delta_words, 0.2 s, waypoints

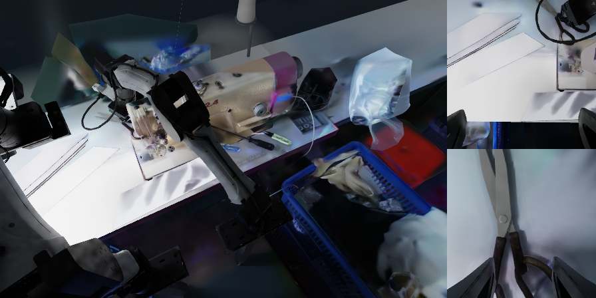R -337 663 555, -29 95 14, 44 0 90, 51. L -361 391 266, -21 89 41, 88 -1 47, 98. Camera 703, 0 85 53, 100 0 0

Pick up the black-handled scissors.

R left 6 up 4 near 6 tipnear 2 ccw 3 tipleft 1 close 1
